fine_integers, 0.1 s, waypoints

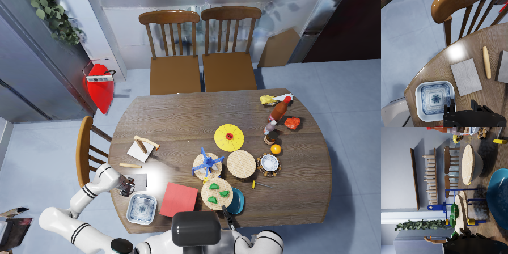R 160 -158 123, 95 32 -1, -1 0 -100, 7. L 270 295 170, 0 0 -100, 94 -33 0, 42. Camera 71 -10 1302, 42 -1 -91, -5 -100 -2
15981,-15836,12324,-13501,9711,-9661,694,26977,29535,17012,25567,18185,-25,4157

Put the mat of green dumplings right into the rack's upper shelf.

17182,-16067,12651,-13410,9722,-9726,0,27000,29503,17053,25513,18341,53,4199
